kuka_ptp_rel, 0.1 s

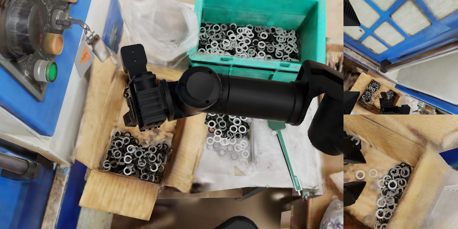R joints -54 -34 63 -94 -137 21 -81, 485 -84 53, 20 8 -98, -24 -96 -13, 34. L joints 135 39 -171 -117 -164 68 48, 271 234 549, 59 -10 -80, -14 -99 2, 108. Camera 210 -10 930, 27 -16 -95, -51 -86 0

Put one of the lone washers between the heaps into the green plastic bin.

R: PTP_REL {A1 -0.69, A2 1.30, A3 0.33, A4 2.33, A5 -1.27, A6 0.39, A7 -1.15}
R: GRIP(33.9)
